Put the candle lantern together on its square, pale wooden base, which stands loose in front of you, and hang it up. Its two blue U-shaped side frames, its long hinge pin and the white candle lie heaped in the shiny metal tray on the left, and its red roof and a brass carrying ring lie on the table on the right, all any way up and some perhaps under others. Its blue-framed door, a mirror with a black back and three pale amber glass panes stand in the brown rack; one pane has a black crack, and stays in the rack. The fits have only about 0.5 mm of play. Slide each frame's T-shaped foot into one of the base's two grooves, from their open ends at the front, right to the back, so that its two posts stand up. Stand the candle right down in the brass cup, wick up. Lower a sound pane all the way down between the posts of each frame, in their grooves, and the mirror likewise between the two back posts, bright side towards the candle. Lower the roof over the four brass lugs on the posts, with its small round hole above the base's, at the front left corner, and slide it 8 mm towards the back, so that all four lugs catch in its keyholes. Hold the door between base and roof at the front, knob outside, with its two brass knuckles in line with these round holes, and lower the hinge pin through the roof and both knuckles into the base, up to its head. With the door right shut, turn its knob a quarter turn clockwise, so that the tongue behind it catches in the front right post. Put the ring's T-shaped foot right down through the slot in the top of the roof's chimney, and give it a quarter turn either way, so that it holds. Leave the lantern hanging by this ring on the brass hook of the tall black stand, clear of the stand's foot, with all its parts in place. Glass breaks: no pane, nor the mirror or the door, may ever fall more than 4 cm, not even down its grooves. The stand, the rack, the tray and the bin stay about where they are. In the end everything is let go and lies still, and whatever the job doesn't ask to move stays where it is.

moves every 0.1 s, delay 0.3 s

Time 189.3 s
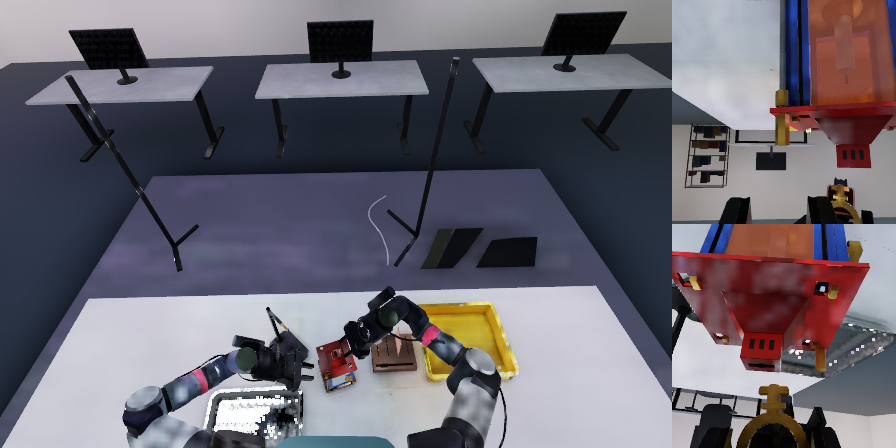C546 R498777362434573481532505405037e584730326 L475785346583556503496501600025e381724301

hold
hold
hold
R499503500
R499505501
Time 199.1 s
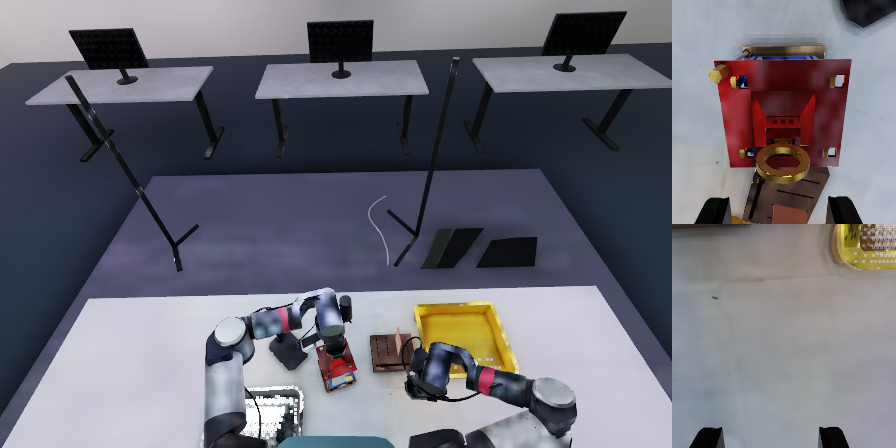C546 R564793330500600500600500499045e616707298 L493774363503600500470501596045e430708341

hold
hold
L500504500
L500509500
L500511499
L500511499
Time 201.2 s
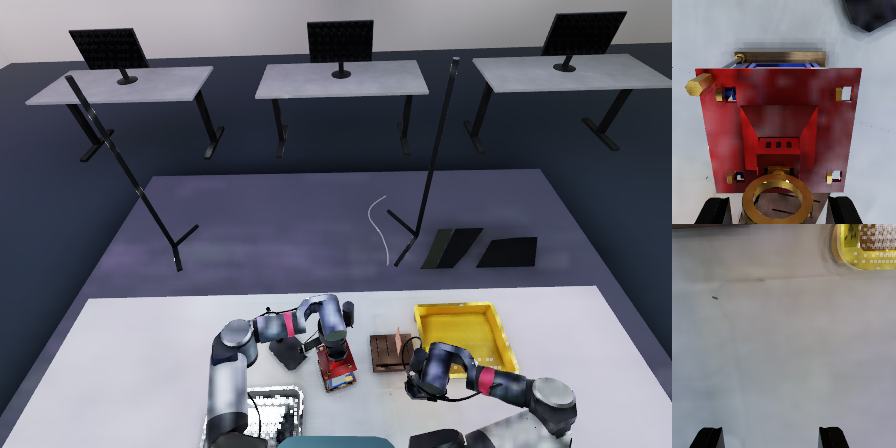C546 R564793330500600500600500499045e616707298 L493783363501600500470500595045e432712341

L500503500
L500504499
L501503499
L501503499
L501503499
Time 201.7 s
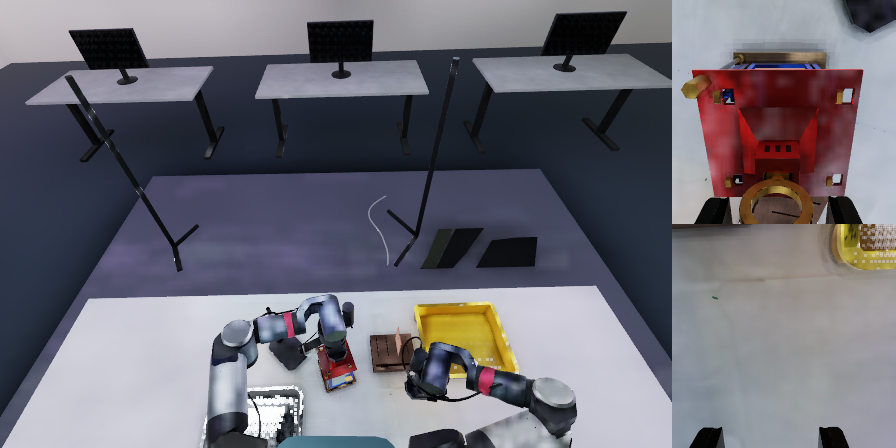C546 R564793330500600500600500499045e616707298 L493784364501600500470500595045e432713341

L500504499
L500503499
L500502500500500500460
L501501500500500500460
L501501500500500500464
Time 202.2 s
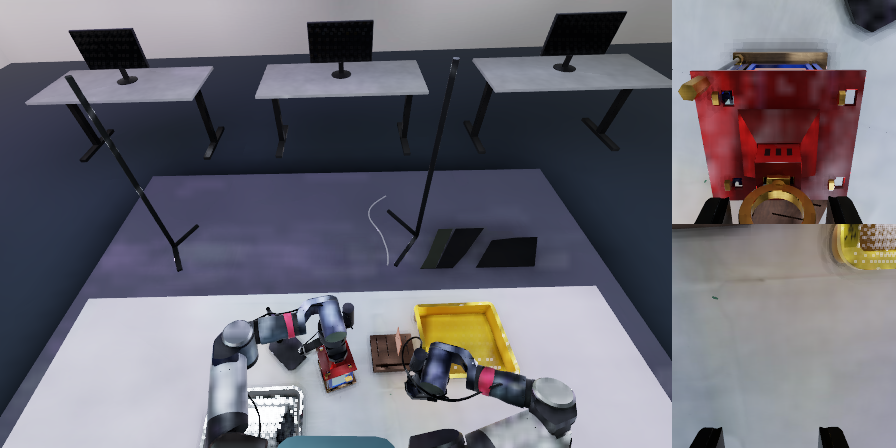C546 R564793330500600500600500499045e616707298 L493785363501600500470500595045e432714341

L500502499500500500464
L500502499500500500464
L500501499500515500490
L500501499500530500490
L500501499500535500490
L500501499500534500490
L500501499500534500490
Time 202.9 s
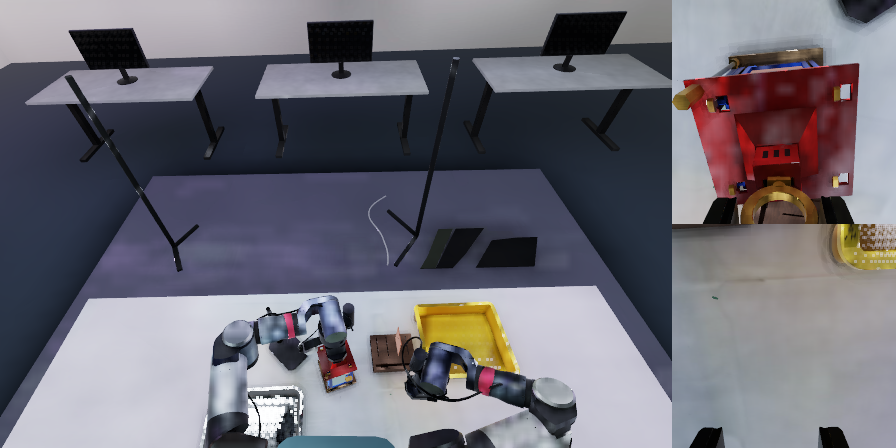C546 R564793330500600500600500499045e616707298 L493785364501600500479500598038e433714341

L500501499500535500490
L500501499500535500490
L500501499500534500490
L500501499500534500490
L500501499500534500490
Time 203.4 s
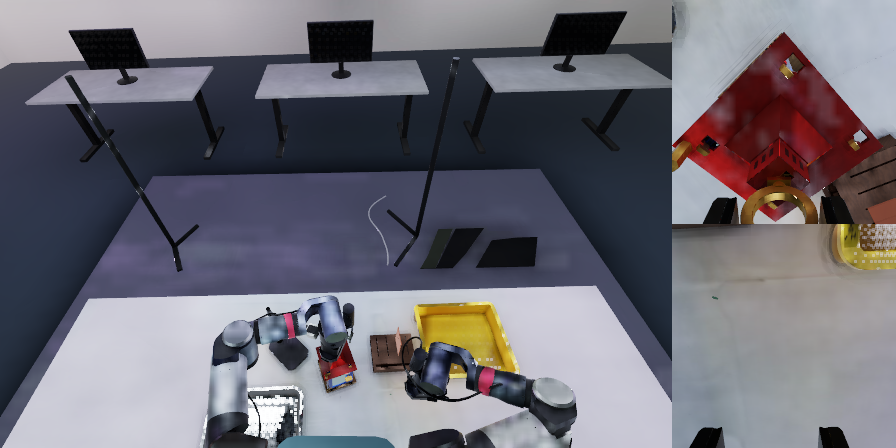C546 R564793330500600500600500499045e616707298 L493785364501600501549499587038e433714341

L500501499500534500490
L500501499500534500490
L500501499499520500490
L500501499499505500490
hold
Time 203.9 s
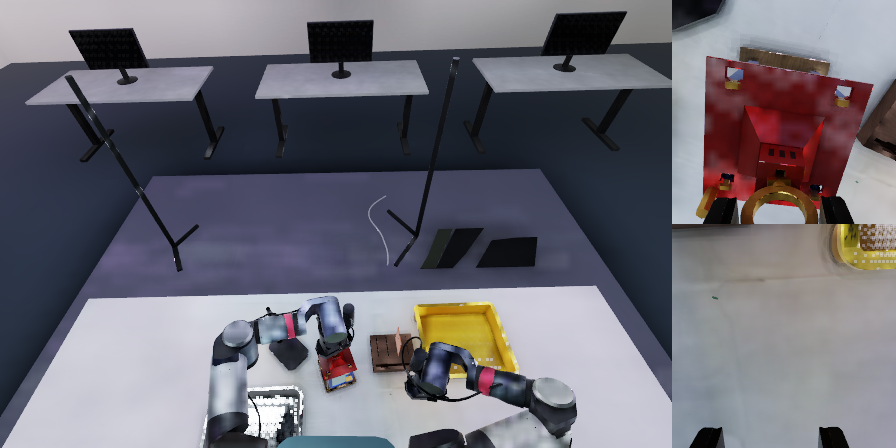C546 R564793330500600500600500499045e616707298 L493785364501600501592499540038e433714341

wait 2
L500499499
L500497499
L500488500
L500478500
L501470502
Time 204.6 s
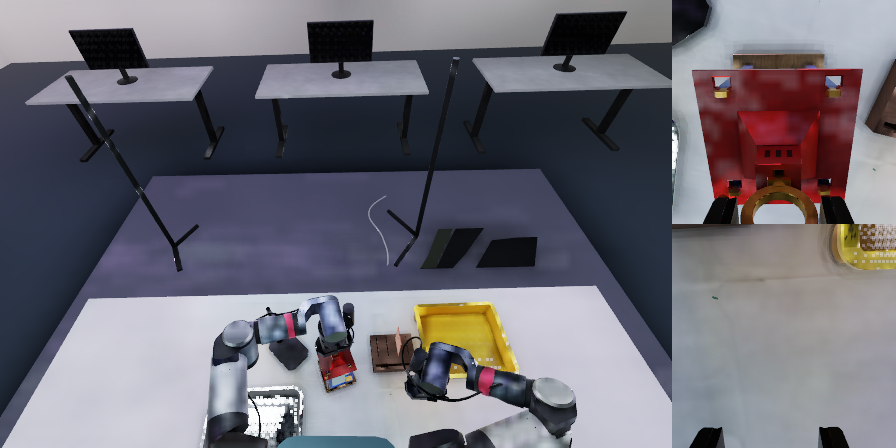C546 R564793330500600500600500499045e616707298 L493785363500600500595500530038e433713341

L502468504
L502478504
L501488503502499499490
L498493502
L498492503501499500490
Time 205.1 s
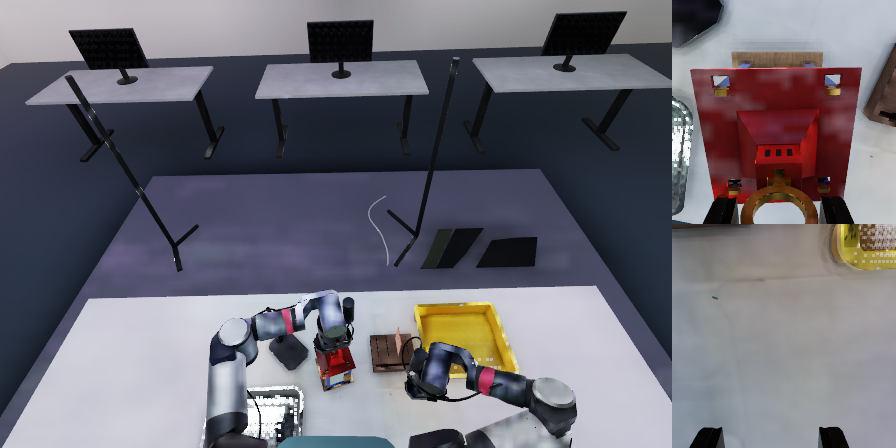C546 R564793330500600500600500499045e616707298 L492776363500600499595501530038e432710341

L496491504501498499490e495489500
L495490504501497499490e493487499
L491490506501496500490
L490491505501495500490
L488493505501495499490
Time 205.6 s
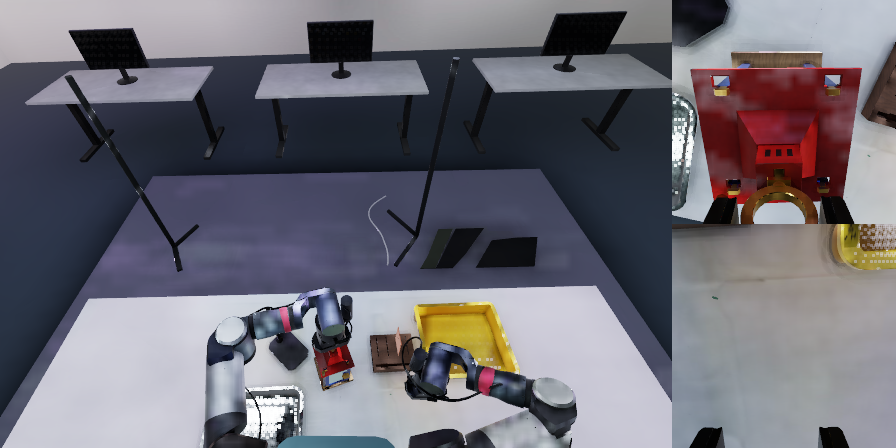C546 R564793330500600500600500499045e616707298 L491774363500600499595501532038e430708341

L488494505501495499490
L487496505501494499490
L487496504501495499490
L493496504501497499490
L493496504501496499490
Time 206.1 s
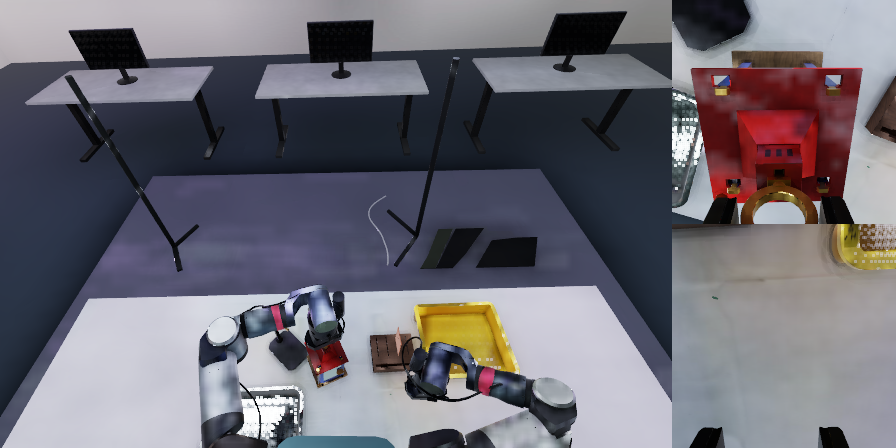C546 R564793330500600500600500499045e616707298 L485772365499600500592501540038e426705340

L491496504500495499490
L487496505500495499490
L487496505501495499490
L487496505501494499490
L488496505501494499490
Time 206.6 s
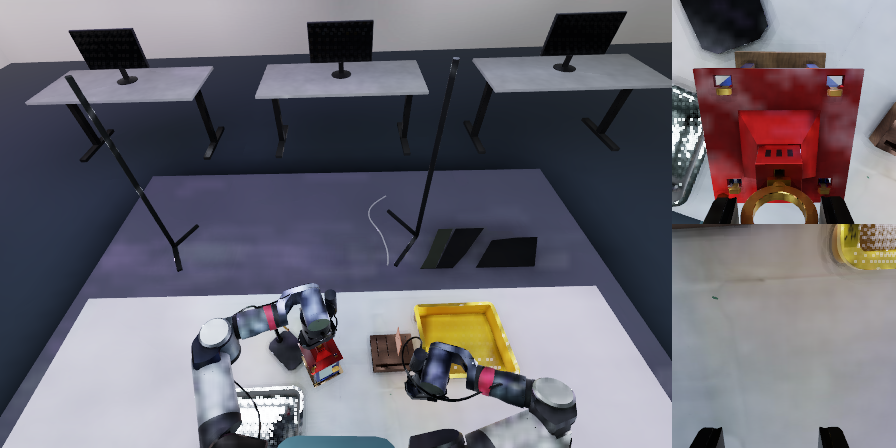C546 R564793330500600500600500499045e616707298 L479772366499600499588501547038e421705339

L488496505501494499490
L488496505501495499490
L488496505501495499490
L488496505501495499490
L492496504501496499490
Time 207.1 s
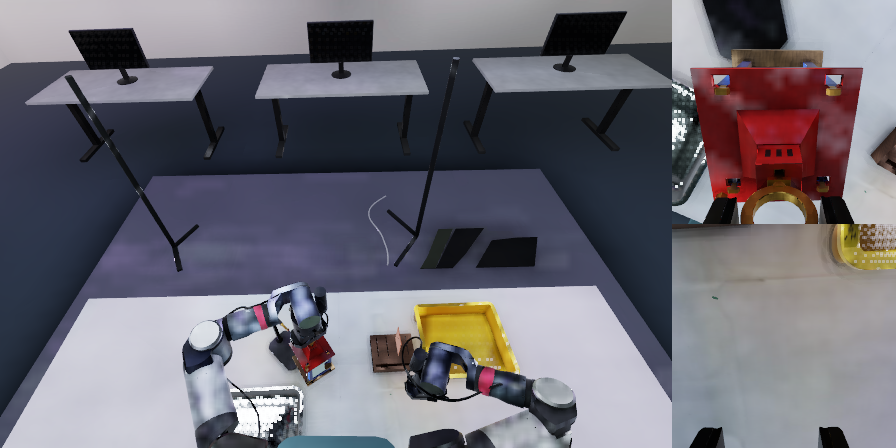C546 R564793330500600500600500499045e616707298 L472772368499600499583501555038e416705338

L494496504501496499490
L494496504501496499490
L493496504501497499490
L493496503500497499490
L494496503501497499490
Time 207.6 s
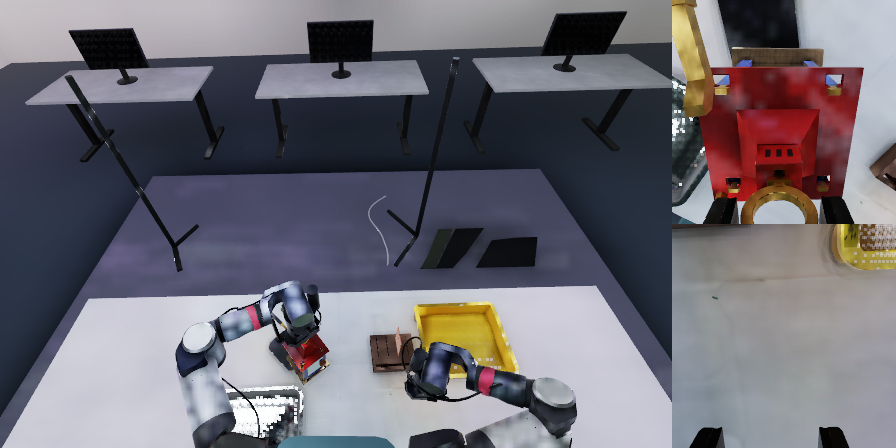C546 R564793330500600500600500499045e616707298 L467772369499600500579501561038e412704336

L494496504501497499490
L495496504
L497496504501498499490
L497496503
L497496503501498499490
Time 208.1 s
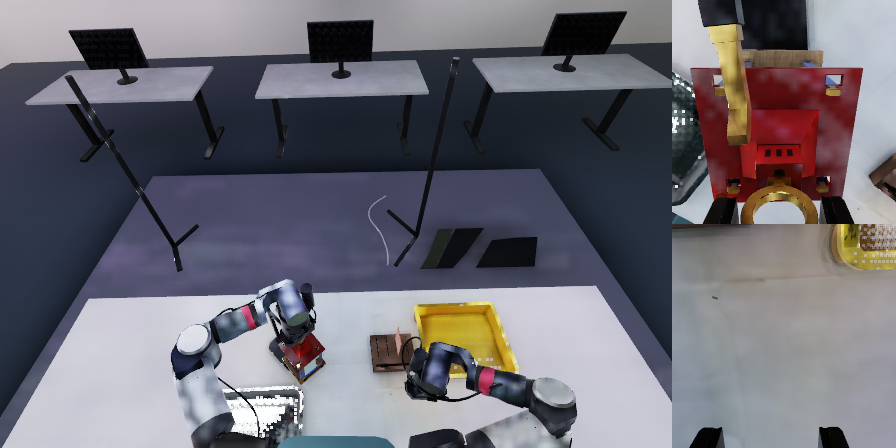C546 R564793330500600500600500499045e616707298 L463772370499600499576501565038e410704335

L497496503
L497496503501498499490
L497496503
L498496503501498499490
L499496503
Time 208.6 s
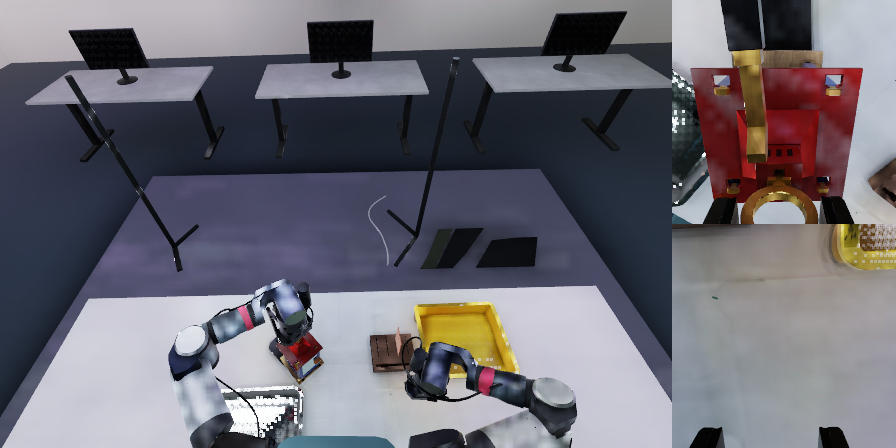C546 R564793330500600500600500499045e616707298 L461772370499600499574501567038e409704334

L499496503
L499496503501498499490
L498496503
L498496503
L498496503
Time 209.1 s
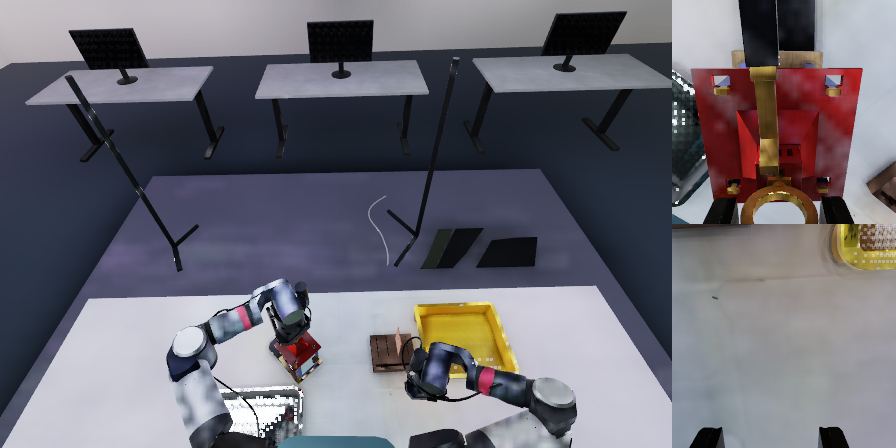C546 R564793330500600500600500499045e616707298 L460772371499600499573501569038e408704334

L499496503501499499490
L499496503
L499496503501498499490
L499496503
L499496503
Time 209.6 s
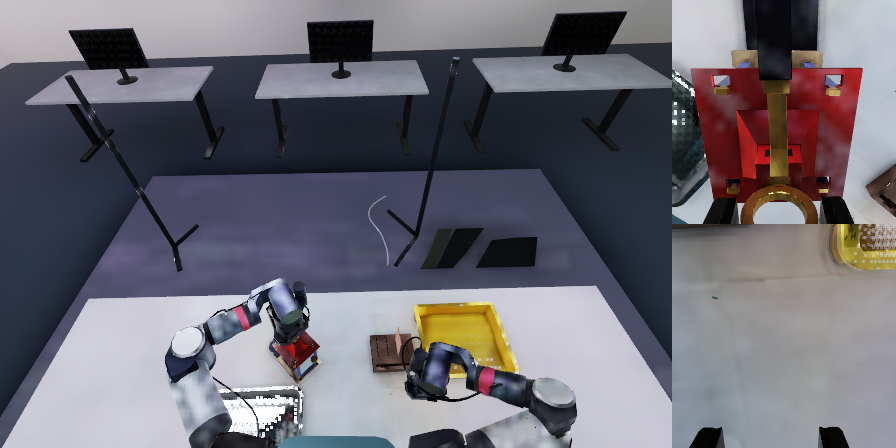C546 R564793330500600500600500499045e616707298 L458772371499600499572501570038e407704333

L499496503
L500496503
L501496503
L501496503
L502496502
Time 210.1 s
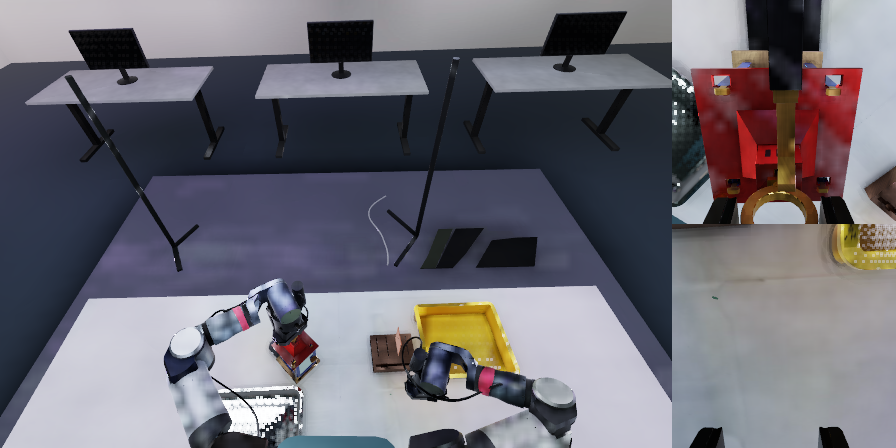C546 R564793330500600500600500499045e616707298 L457772371500600499571501571038e406703333

L501497502
L501498501
L500498501
L500498501
hold
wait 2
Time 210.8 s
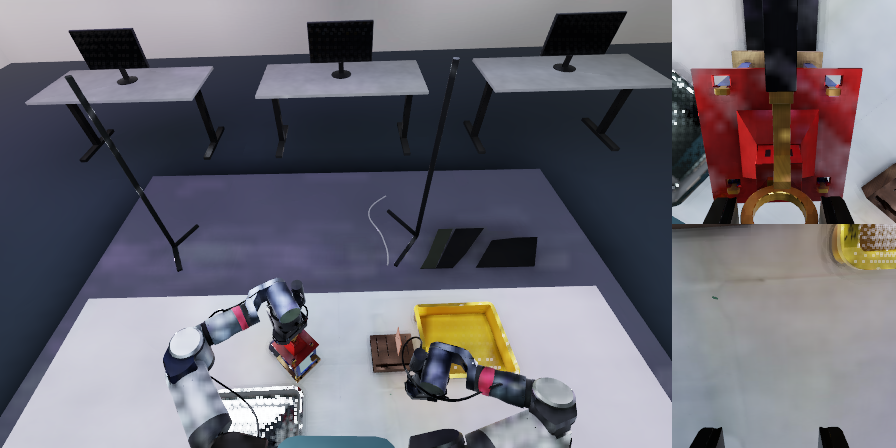C546 R564793330500600500600500499045e616707298 L457771372500600500571500571038e406703333

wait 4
L498500502
L497500504
L495500506
L495500506
L494500506
L494500506
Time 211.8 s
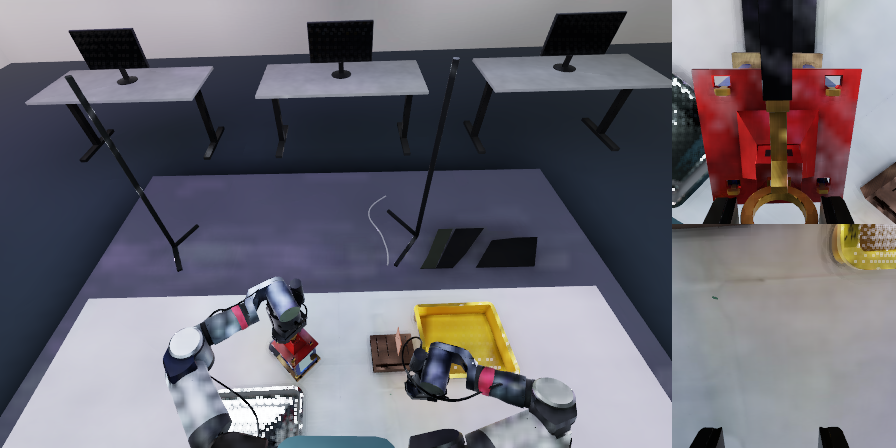C546 R564793330500600500600500499045e616707298 L457771372500600500571500571038e406703333

L493500506
L493501506
L495501504
L495501503
L494501504
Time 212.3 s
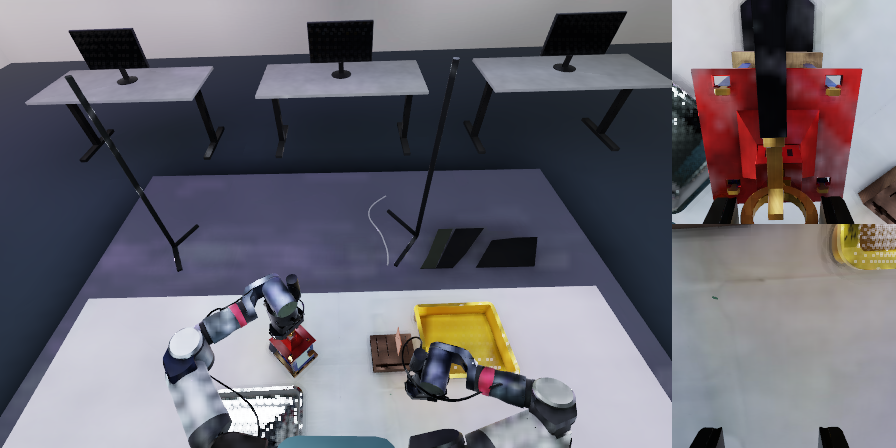C546 R564793330500600500600500499045e616707298 L454771376501600500571499571038e406703333

L494501504
L495502503
L495502503
L495502503
L496502502
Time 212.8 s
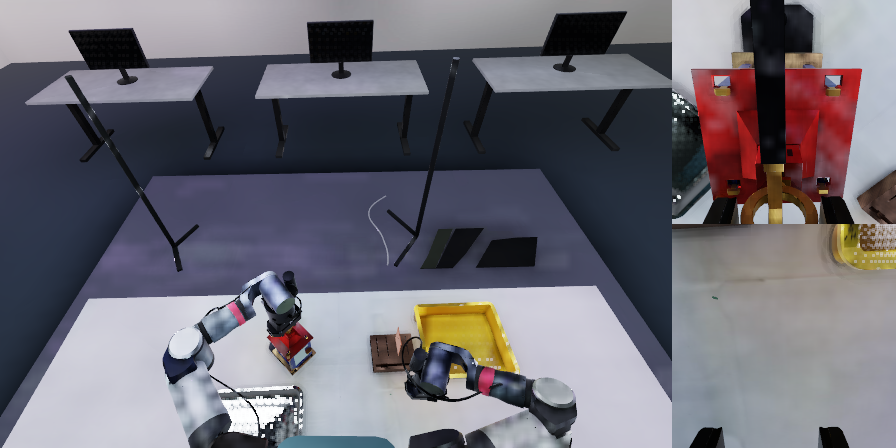C546 R564793330500600500600500499045e616707298 L452771378501600500571499571038e406703333

L497503501
L497504501
L497504502
L497504502
L498504501
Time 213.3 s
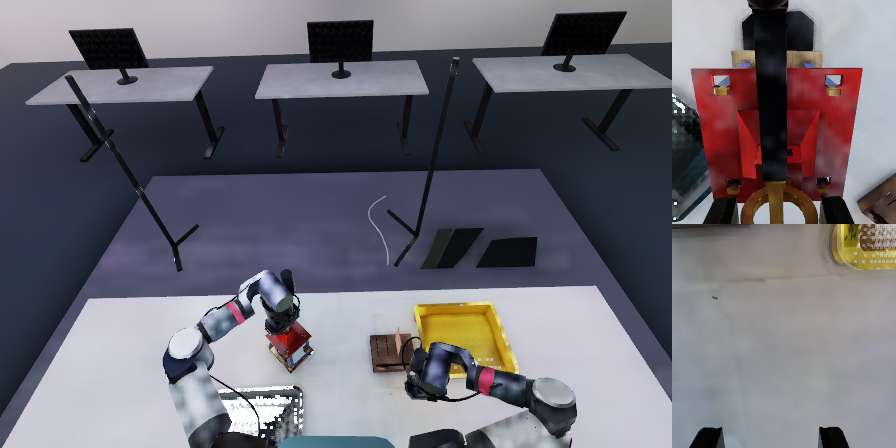C546 R564793330500600500600500499045e616707298 L450771380500600500571499571038e406703333

L499504500
L499505499
L499506499
L499506499
L500505499
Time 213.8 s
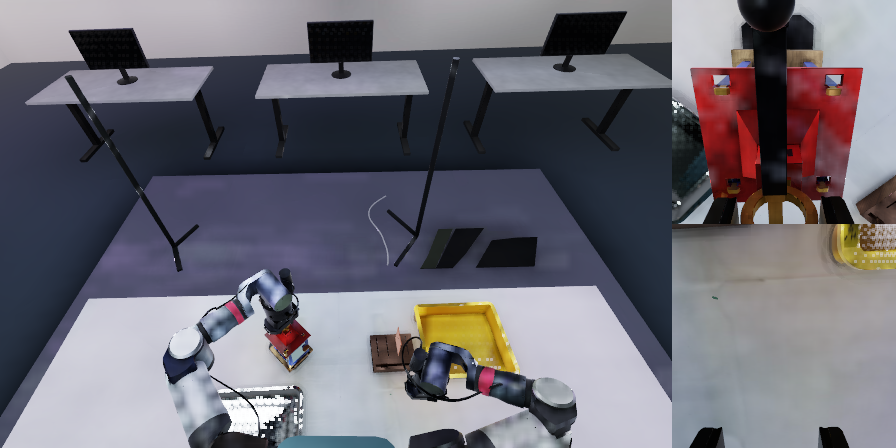C546 R564793330500600500600500499045e616707298 L450772381501600500570499571038e406704333

L500505499
L499505499
L499505499
L499505499
L499506499
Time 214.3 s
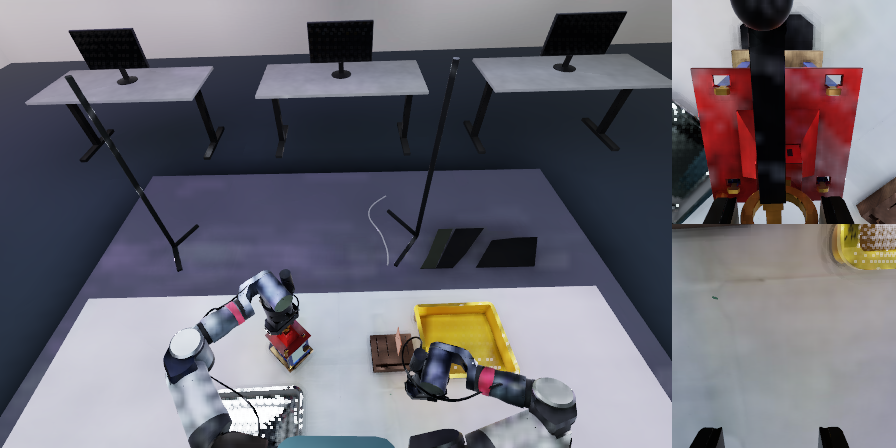C546 R564793330500600500600500499045e616707298 L450773381501600501571499571038e406704333

L499506499
L499505498
L500504499
L500504499
L499503499
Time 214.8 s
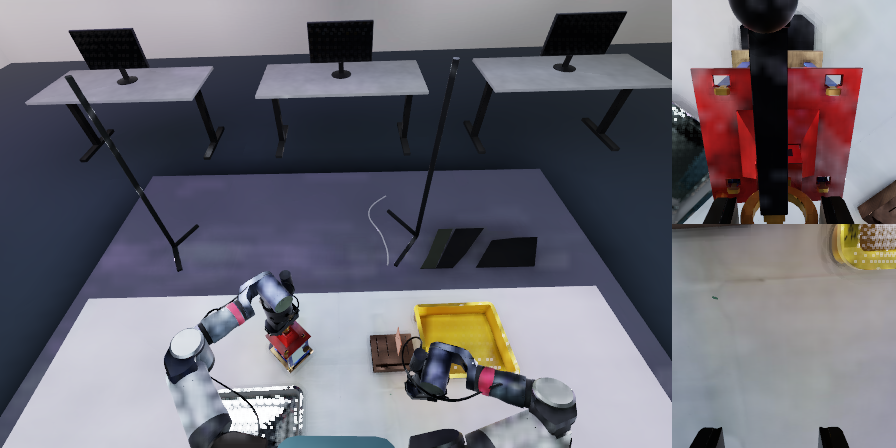C546 R564793330500600500600500499045e616707298 L449774381501600500570499571038e406705333

L499503499
L500503499
L500503499
L500502499
L500502499
L500502499500500500514
L500501500500500500509
L500483500500500500508
L499464499
L506454495
L512457489
L517460484
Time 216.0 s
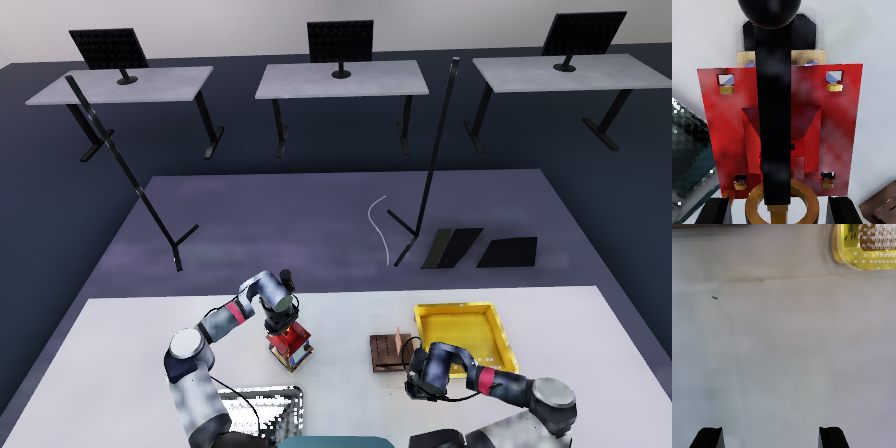C546 R564793330500600500600500499045e616707298 L449771380500600500571500571045e406703333

L518460483
L511476490
L503491498
hold
hold
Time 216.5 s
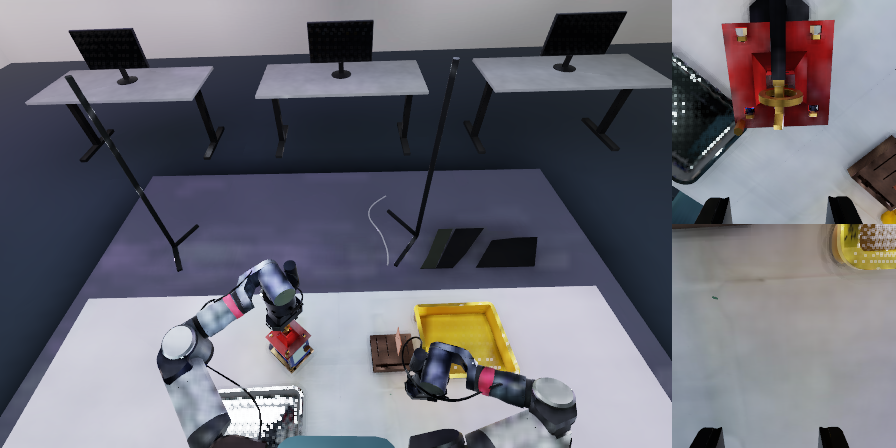C546 R564793330500600500600500499045e616707298 L456752374501600500570499571045e407695332

hold
hold
hold
hold
hold
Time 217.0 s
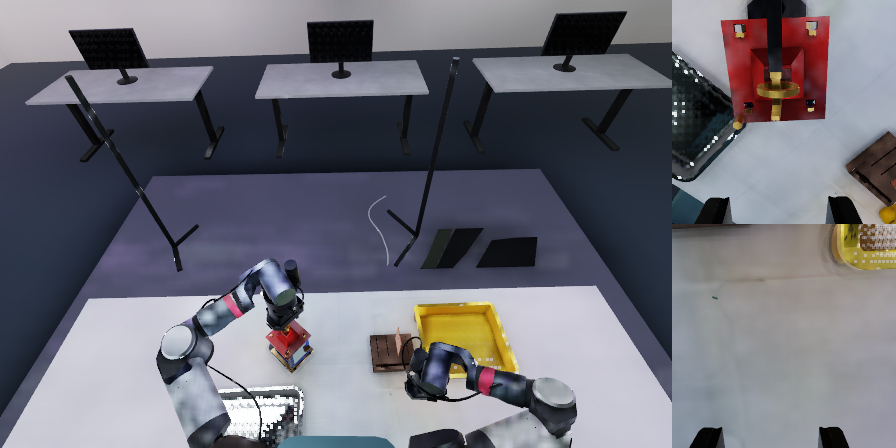C546 R564793330500600500600500499045e616707298 L457750374501600501571499571045e407694332

hold
hold
hold
hold
hold
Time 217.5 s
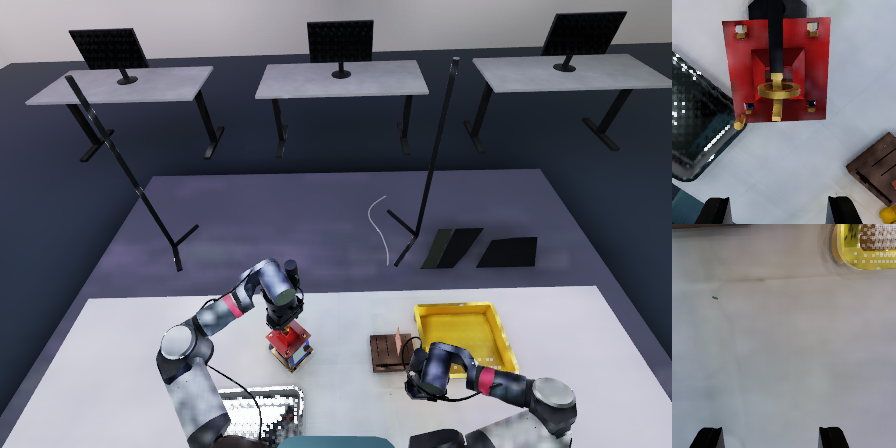C546 R564793330500600500600500499045e616707298 L456750374501600501571499571045e407694332

hold
hold
hold
hold
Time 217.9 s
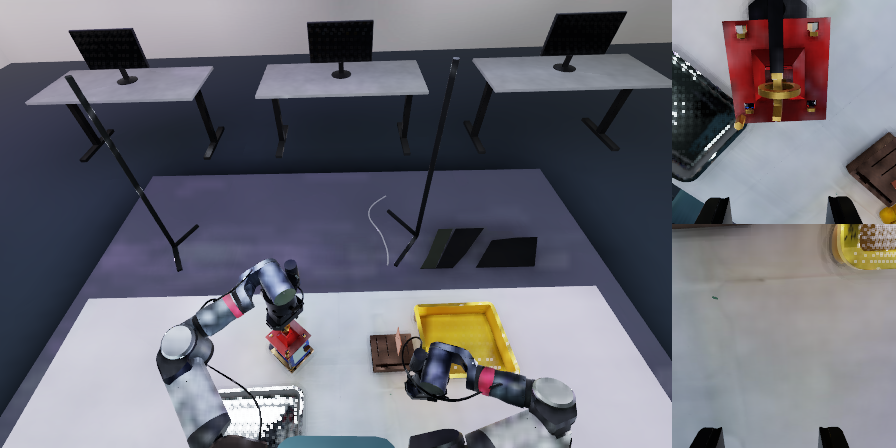C546 R564793330500600500600500499045e616707298 L456750374501600501571499571045e407694332

hold
hold
hold
hold
hold
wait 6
done
